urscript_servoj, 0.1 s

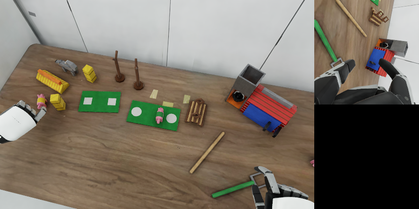R joints 24 -23 -2 -42 -63 6 -2, 328 -261 172, 73 19 -65, 64 15 76, 43, tips -10 123 180, -7 187 174, -12 129 110, -34 125 105, -51 127 109. L joints 1 57 -13 20 92 -5 47, 427 452 51, 66 23 -71, 47 -87 15, 40, tips 54 125 171, 50 187 164, 41 132 105, 62 129 97, 78 128 96. Camera 169 -42 764, 46 10 -88, 22 -98 0
servoj([0.4230, -0.4029, -0.0309, -0.7274, -1.0999, 0.1120, -0.0431]) # right
rq_move(147) # right
set_thumb([-0.010, 0.123, 0.180]) # right
set_index([-0.007, 0.187, 0.174]) # right
set_middle([-0.012, 0.129, 0.110]) # right
set_ring([-0.034, 0.125, 0.105]) # right
set_little([-0.051, 0.127, 0.109]) # right
servoj([0.0177, 0.9967, -0.2191, 0.3461, 1.6135, -0.0847, 0.8281]) # left
rq_move(153) # left
set_thumb([0.054, 0.125, 0.171]) # left
set_index([0.050, 0.187, 0.164]) # left
set_middle([0.041, 0.132, 0.105]) # left
set_ring([0.062, 0.129, 0.097]) # left
set_little([0.078, 0.128, 0.096]) # left

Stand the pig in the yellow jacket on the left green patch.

servoj([0.4230, -0.3989, -0.0332, -0.7274, -1.0999, 0.1088, -0.0430]) # right
rq_move(129) # right
servoj([-0.0116, 0.9854, -0.2345, 0.3902, 1.6195, -0.0864, 0.8490]) # left
rq_move(159) # left
